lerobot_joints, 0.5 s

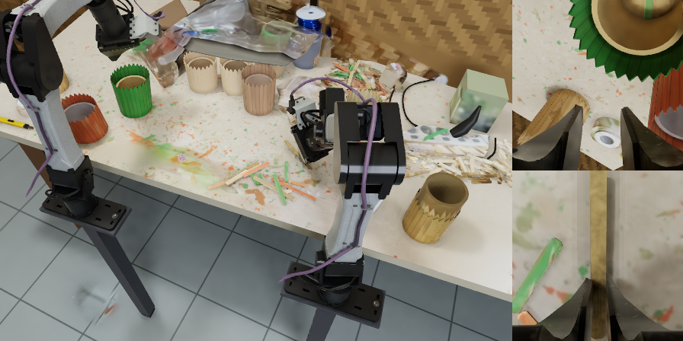R joints 19 96 47 -7 -21 -27, 328 -149 36, 39 51 -77, 79 -61 -1, 9. L joints 8 98 95 -68 0 72, 363 393 204, 32 4 -95, -85 -43 -30, 26. Camera -362 -270 852, 58 21 -79, 34 -94 0
{"right_j1.pos": 18.5, "right_j2.pos": 95.6, "right_j3.pos": 46.9, "right_j4.pos": -6.6, "right_j5.pos": -21.4, "right_j6.pos": -26.6, "right_grip.pos": 10, "left_j1.pos": 7.6, "left_j2.pos": 97.9, "left_j3.pos": 94.6, "left_j4.pos": -68.2, "left_j5.pos": 0.2, "left_j6.pos": 71.8, "left_grip.pos": 30}

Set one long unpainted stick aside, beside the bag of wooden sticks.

{"right_j1.pos": 18.6, "right_j2.pos": 94.8, "right_j3.pos": 47.0, "right_j4.pos": -1.9, "right_j5.pos": -19.1, "right_j6.pos": -25.1, "right_grip.pos": 0, "left_j1.pos": 7.7, "left_j2.pos": 97.4, "left_j3.pos": 95.4, "left_j4.pos": -69.1, "left_j5.pos": 0.4, "left_j6.pos": 71.8, "left_grip.pos": 30}
